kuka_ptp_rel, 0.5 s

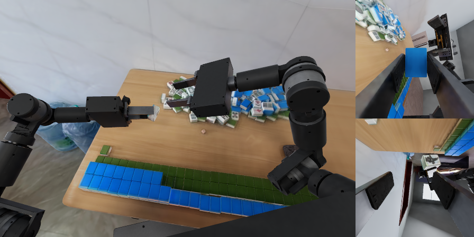R joints 138 -91 60 109 45 -85 -8, 503 -84 236, 41 79 -46, -90 42 -9, 62. L joints -119 -94 116 -80 -88 71 -1, 494 -2 180, -10 -99 -8, -35 -4 94, 31. Torso joints 467. Base. Head -12 52. Camera 149 -17 589, 60 -13 -79, -20 -98 1

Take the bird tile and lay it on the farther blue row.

R: PTP_REL {A1 0.10, A2 0.29, A3 0.32, A4 0.40, A5 0.37, A6 -0.38, A7 0.16}
R: GRIP(62.3)
L: PTP_REL {A1 -6.26, A2 -0.35, A3 9.78, A4 0.27, A5 6.47, A6 7.61, A7 12.96}
L: GRIP(27.0)
